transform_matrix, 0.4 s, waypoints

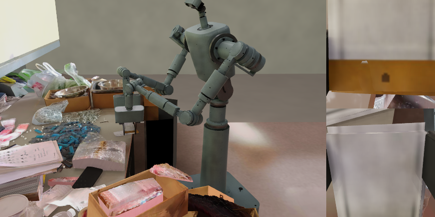R 509 -122 93, 0 1 -100, -99 15 0, 57. L 527 -4 83, -5 -33 -94, -99 16 0, 57. Base. Head -6 55. Camera 873 1602 821, -30 -89 -34, -95 32 0
right matrix: -0.147 -0.989 -0.003 0.509 -0.989 0.147 0.008 -0.122 -0.007 0.004 -1.000 0.093; gripper: 0.057
left matrix: -0.146 -0.988 -0.054 0.527 -0.931 0.156 -0.331 -0.004 0.335 0.002 -0.942 0.083; gripper: 0.057
base: 0.000 0.000 0.000
head: -0.104 0.957

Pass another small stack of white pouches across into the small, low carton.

right matrix: -0.146 -0.989 -0.013 0.506 -0.989 0.146 0.009 -0.122 -0.007 0.015 -1.000 0.097; gripper: 0.074
left matrix: -0.146 -0.988 -0.053 0.527 -0.931 0.155 -0.331 -0.004 0.335 0.001 -0.942 0.084; gripper: 0.045
base: 0.000 0.000 0.001
